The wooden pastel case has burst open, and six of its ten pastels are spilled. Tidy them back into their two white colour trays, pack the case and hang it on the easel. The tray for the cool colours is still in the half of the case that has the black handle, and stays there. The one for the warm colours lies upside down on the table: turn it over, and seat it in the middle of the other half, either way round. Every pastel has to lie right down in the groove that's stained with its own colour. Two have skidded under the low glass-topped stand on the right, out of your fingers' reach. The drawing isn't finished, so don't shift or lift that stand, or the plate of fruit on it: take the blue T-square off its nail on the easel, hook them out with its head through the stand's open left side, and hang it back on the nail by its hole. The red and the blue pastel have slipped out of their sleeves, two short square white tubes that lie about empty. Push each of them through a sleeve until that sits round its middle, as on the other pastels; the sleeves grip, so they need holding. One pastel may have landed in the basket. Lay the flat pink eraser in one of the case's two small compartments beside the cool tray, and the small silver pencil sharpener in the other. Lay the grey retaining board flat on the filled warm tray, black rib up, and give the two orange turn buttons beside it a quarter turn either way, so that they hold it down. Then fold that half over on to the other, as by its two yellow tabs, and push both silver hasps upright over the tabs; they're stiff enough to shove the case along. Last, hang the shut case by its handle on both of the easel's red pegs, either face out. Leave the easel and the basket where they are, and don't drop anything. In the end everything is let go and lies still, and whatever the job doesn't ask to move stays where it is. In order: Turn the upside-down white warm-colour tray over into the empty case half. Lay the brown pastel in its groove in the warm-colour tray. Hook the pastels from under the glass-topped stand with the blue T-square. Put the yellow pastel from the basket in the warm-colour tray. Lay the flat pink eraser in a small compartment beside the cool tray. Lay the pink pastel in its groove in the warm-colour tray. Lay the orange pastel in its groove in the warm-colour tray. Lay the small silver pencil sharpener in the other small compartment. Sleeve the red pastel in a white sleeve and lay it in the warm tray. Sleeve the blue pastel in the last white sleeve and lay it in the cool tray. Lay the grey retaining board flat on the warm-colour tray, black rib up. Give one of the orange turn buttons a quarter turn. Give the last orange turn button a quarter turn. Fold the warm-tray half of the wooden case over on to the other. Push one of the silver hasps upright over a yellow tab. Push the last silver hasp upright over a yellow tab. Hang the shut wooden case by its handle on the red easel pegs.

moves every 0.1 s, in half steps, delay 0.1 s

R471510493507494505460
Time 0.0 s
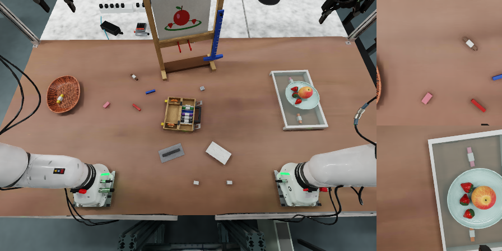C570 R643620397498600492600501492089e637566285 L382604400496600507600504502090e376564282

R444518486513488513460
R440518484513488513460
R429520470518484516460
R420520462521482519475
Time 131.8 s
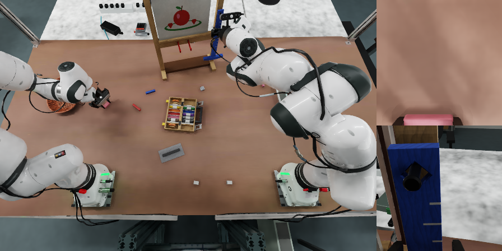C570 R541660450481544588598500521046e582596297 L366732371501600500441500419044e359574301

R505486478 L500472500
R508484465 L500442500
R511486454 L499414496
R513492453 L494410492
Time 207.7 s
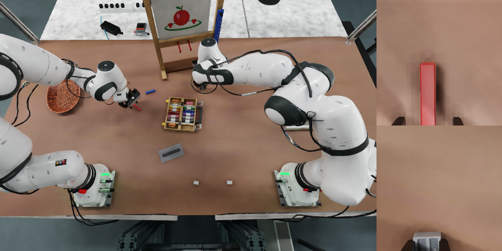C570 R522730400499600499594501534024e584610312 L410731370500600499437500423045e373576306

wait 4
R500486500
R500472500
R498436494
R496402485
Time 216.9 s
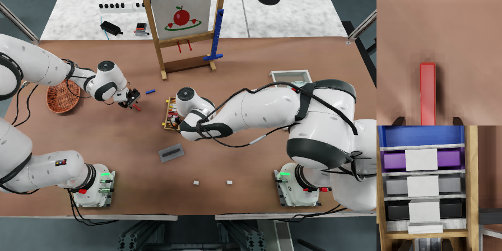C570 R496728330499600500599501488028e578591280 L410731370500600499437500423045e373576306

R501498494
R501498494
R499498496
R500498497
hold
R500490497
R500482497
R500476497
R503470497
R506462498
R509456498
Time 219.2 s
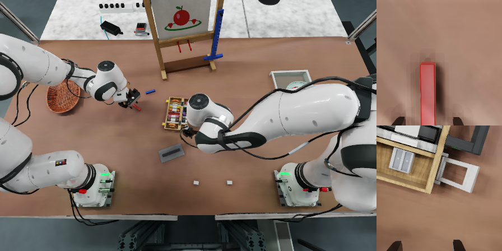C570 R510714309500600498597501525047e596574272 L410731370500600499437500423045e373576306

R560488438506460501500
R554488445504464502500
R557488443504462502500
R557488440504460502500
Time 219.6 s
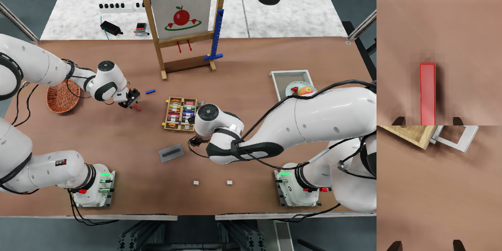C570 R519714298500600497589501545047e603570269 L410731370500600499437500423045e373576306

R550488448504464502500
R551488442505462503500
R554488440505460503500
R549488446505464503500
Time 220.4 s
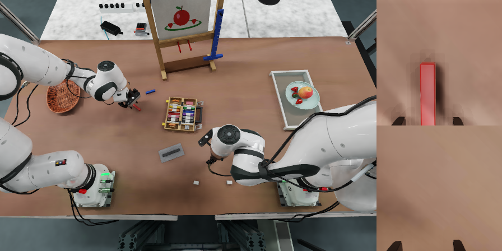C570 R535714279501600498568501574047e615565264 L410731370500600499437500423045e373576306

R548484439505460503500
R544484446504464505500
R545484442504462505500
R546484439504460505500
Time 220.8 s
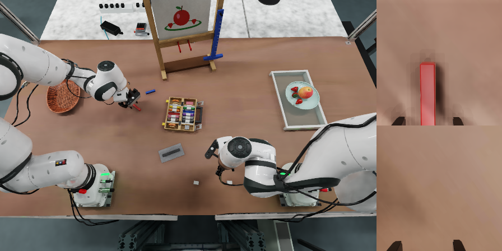C570 R543714270501600498553501585047e622563261 L410731370500600499437500423045e373576306

R541484443504464505500
R543484439504464505500
R541482440502464506500
R532482450502470506500
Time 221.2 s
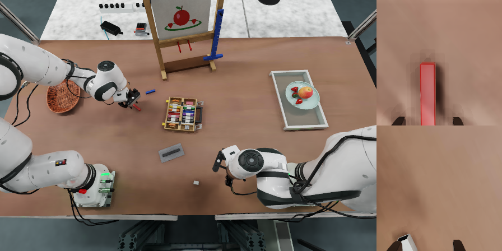C570 R551714259502600499533500594047e629562259 L410731370500600499437500423045e373576306

R527484454502472506500
R521488459499474506500
R516490463499476506500
R507490471499482506500
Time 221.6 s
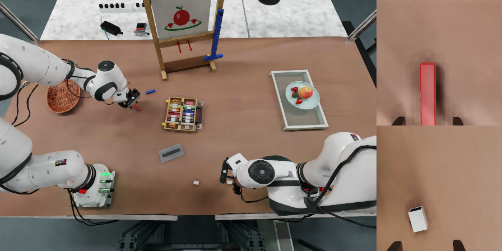C570 R556714254502600500522500598047e633562258 L410731370500600499437500423045e373576306

R502494477499490506500
R496498483499494506500
R493502485499496506500
R493504485
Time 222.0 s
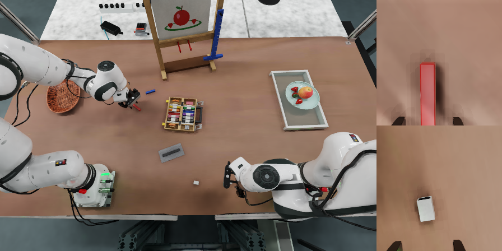C570 R558715252501600500517500599047e635562258 L410731370500600499437500423045e373576306

R491504486
R490508488
R485512489
R485510489
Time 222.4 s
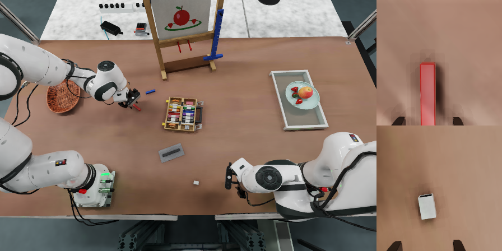C570 R559716252500600500516500599047e634562258 L410731370500600499437500423045e373576306

R484508490
R484506490
R484504490
R483504488
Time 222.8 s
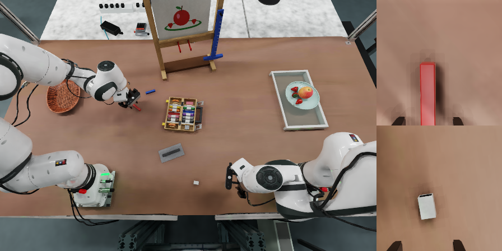C570 R559717251500600500516500599047e634562258 L410731370500600499437500423045e373576306

R483504488
R484504490
R486504493
R488502495
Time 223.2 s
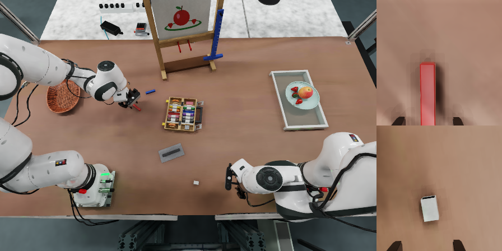C570 R558717250499600500516500599047e632562258 L410731370500600499437500423045e373576306

R492500496
R496500498
hold
hold
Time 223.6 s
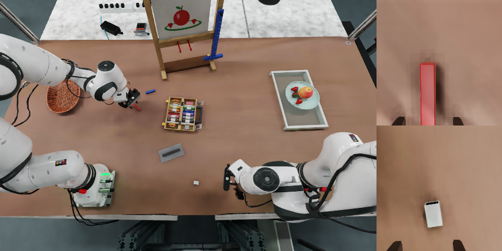C570 R557718250499600500516501599047e631562258 L410731370500600499437500423045e373576306

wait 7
R493504504500494500500
R482512507500488500500
R472522510500480500500
R465532511502476499500
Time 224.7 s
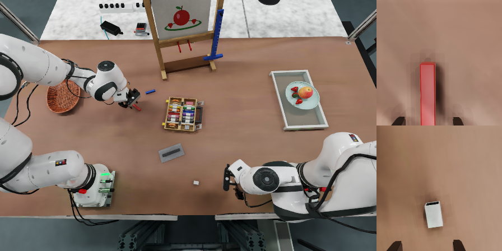C570 R556718250499600499514501599047e629562257 L410731370500600499437500423045e373576306

R469532513500480497500
R473538514500486497500
R476538518502490499500
R481532518502492499500
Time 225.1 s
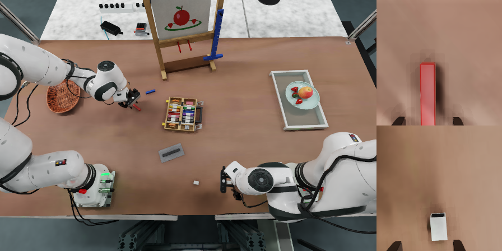C570 R553722249500600499508501600047e622563257 L410731370500600499437500423045e373576306

R485530520502492499500
R487528521502494499500
R487528521503494500500
R489524522503494500500
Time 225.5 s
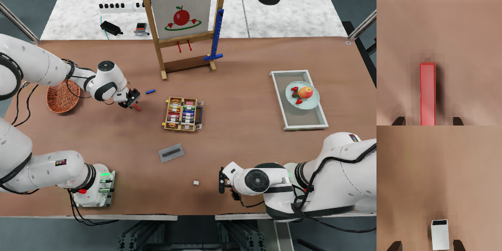C570 R553725249500600499507501600047e618564257 L410731370500600499437500423045e373576306

R489524522
R491524520
R488520520
R490516519
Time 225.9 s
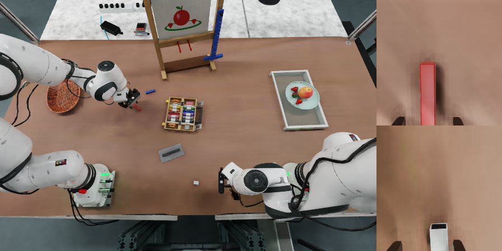C570 R553727249500600499506501600047e615565257 L410731370500600499437500423045e373576306

R490512519
R491510520
R491508520
R491508520
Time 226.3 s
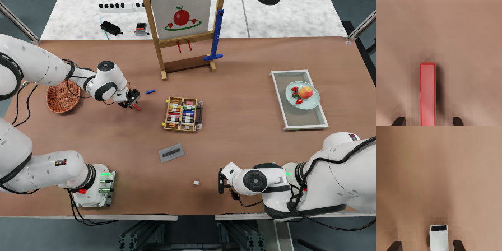C570 R552727250500600500505500600047e613565258 L410731370500600499437500423045e373576306

R491508518
R493508511
R495506504
hold
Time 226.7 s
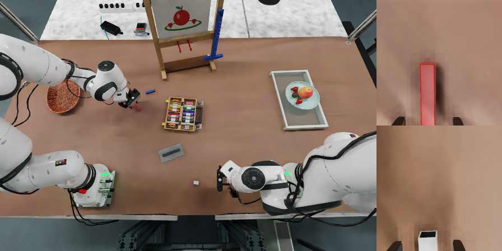C570 R551728252500600500505500600047e612566258 L410731370500600499437500423045e373576306

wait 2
R502496499
R502496499
R502496499
R502496499
R502496499
R502496499
R502496499
R502496499498500501460 L500500500500500500460
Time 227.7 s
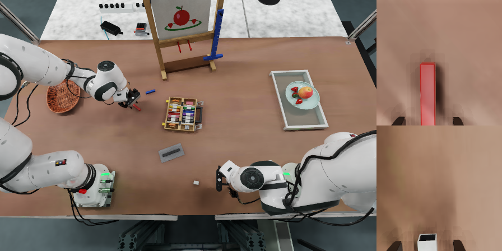C570 R551729252500600500505500600047e611566258 L410731370500600499437500423045e373576306

R502496499498500501460 L500500500500500500460
R503496497498500501460 L500500500500500500460
R504496499500500500469 L500500500500500500475
R504496499500500500483 L500500500500500500489
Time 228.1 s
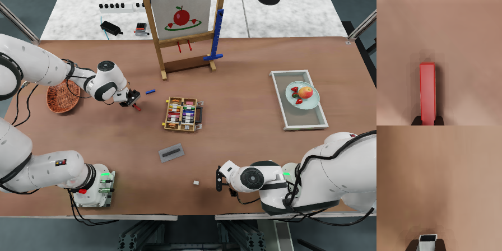C570 R551729252500600500505500600017e611566258 L410731370500600499437500423013e373576306

R504496499500500500483 L500500500500500500489
R504496499500500500483 L500500500500500500489
R504496499
R504496499
R504498499
R504498499
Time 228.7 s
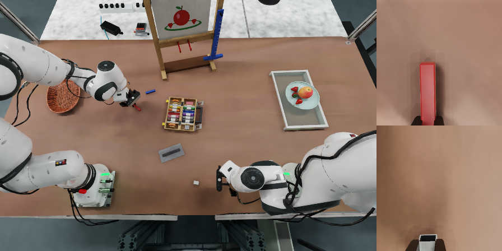C570 R551728252500600500505500600017e612566258 L410731370500600499437500423013e372576306

R502486499 L500486500
R502472499 L500472500
R495438504 L500438500
R492408512 L497404500
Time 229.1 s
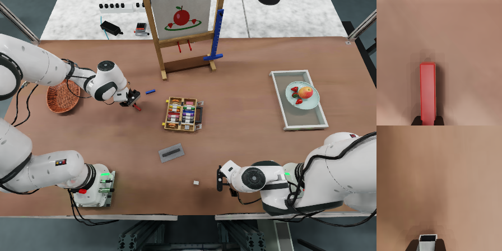C570 R551725252500600500506500600017e618564258 L411729371502600499437500422013e373574303

R471406531508496501490 L508392501498500504490
R454414548517496502490 L517392502498498507490
R441430567524496501490 L530402501495498507490
R450458559520500499490 L528430500
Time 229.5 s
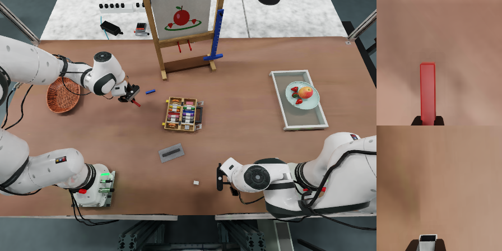C570 R548712256499600505504495600017e628562258 L414717371500600498439498421013e374570296

R443478563522500498490 L540454501493498504490
R434490568523500497490 L550472498490494500490
R424496578527500496490 L567480496486490501490
R431504564522500495490 L563486497487490500490
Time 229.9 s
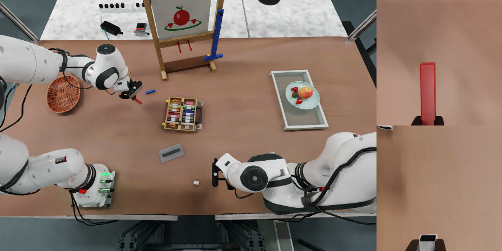C570 R542707265498599516503484599017e630562258 L418711371496600496440494420013e377568293

R426510564522500495490 L564488483483486501490
R421514568523500494490 L560492469477482501490
R415514576526500494490 L558492454473478502490
R426516564522502495490 L550492464477482501490
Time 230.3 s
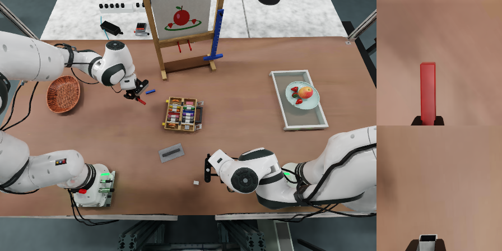C570 R534704273498596527503474596017e624563259 L424709366494599487446486417013e379569294

R423516566522502495490 L551492455477482501490
R421516573525500495490 L552490447476480502490
R414514581527500496490 L553490435474478503490
R425516570522500495490 L548490448478482502490
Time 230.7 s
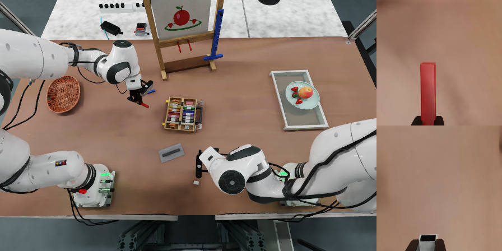C570 R525702282498592538502462592017e617565261 L430708358492597476456475414013e380570295

R422518572522500495490 L549488446477482501490
R418518580525500495490 L550486441476480502490
R413516590529500497490 L553486433471476503490
R425522575523502497490 L548488448476482502490
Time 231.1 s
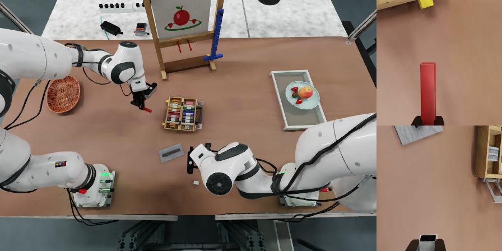C570 R517700289498588547501453588017e611566262 L433707350491594467464466413013e381570295

R424524578523502497490 L553488441476480502490
R420522582526500497490 L558486432471476503490
R419520585526500497490 L559486428471476503490
R418520586526500497490 L563484422468476503490
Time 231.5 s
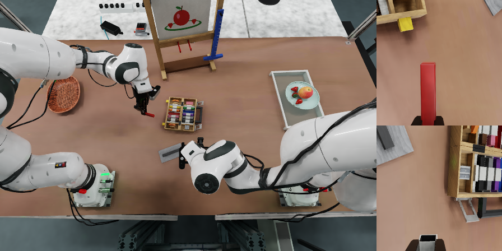C570 R509699298499583555501445583017e603569264 L438706340491590456474456414013e382571297

R418522583526500497490 L565482418467474504490
R426524574524500498490 L558482426470476504490
R425524570524500498490 L560482425468474505490
R423524566524500498490 L562480421467474504490
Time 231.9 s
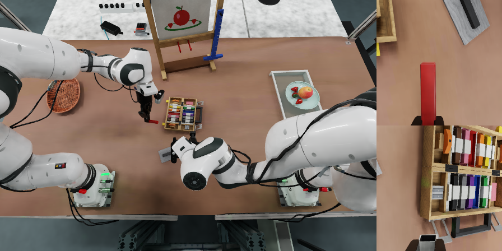C570 R501697307499577564500436577017e596573265 L444704327494582443488442419013e383572299

R435526553522500498490 L553482441473480502490
R436528548517500499490 L555484447476480502490
R436530542514500499490 L557482453476480502490
R447528539512500498490 L552484462477484501490
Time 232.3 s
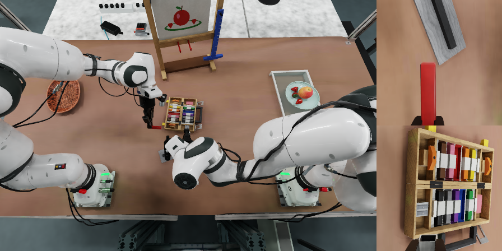C570 R494697310499574567501433574017e591576266 L449703319497576435497435424013e384573301

R444528536512500498490 L554484468482488500490
R446528535510500497490 L558486476486492499490
R449530532510498497490 L556486480487492497490
R455530530509498495490 L554486484490494498490
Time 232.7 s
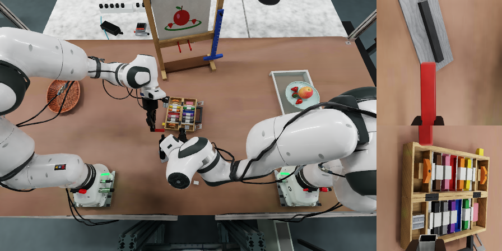C570 R489696311499573568502432573017e588578266 L453703316498573432500432427013e385574303

R463532528509498495490 L549486488492496496490
R469532528508498494490 L548486492492496496490
R472532529508498494490 L546488493493496495490
R473532527508498494490 L542488494493496495490
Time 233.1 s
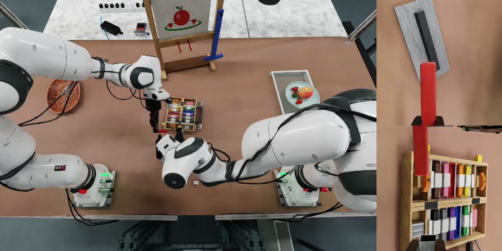C570 R487697312499573568502432573017e587579266 L457702315498573432501432427013e386575304

R478532526506498495490 L542488494493496495490
R480532527506498495490 L543490496492496496490
R482532525506498495490 L540490495492496496490
R482532525506498495490 L536490496492496496490
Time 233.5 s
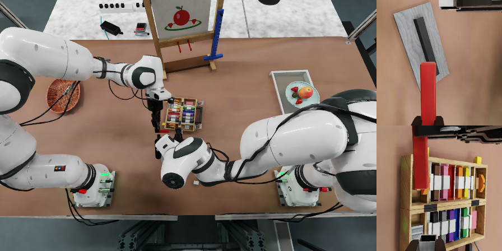C570 R487697312499573568502432573017e586580266 L459702315498573431501431427013e386576305

R482532525506498495490 L530490496493496495490
R485532523506498495490 L526490497493498495490
R488530517506498495490 L520492496495498497490
R494522508 L513494497
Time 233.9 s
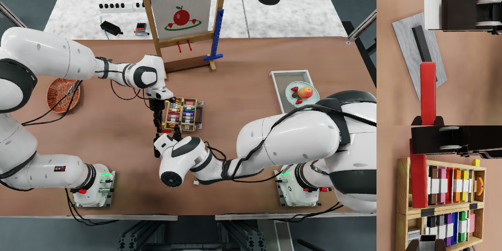C570 R485699315499572570501430572017e584582267 L461701315500572430500430428013e387577306

R498512501 L507496496
hold
R504492499
R506490501
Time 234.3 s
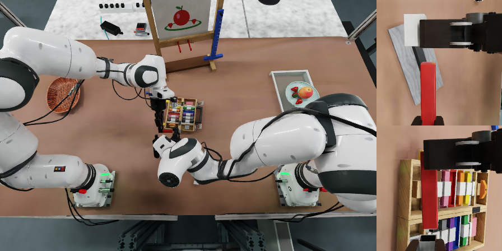C570 R484702315500571571499429571017e581584267 L463701314501570429500429430013e387577307

R506492501
R507492499
R507494499
R507494499
R507494499
R509498498
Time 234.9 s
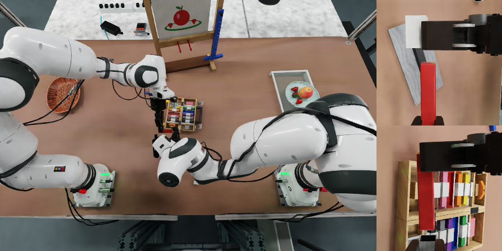C570 R483700315500571571500429571017e581584267 L463701314501570429500429430013e387577307

R509500498
R509502498
R506502498
hold
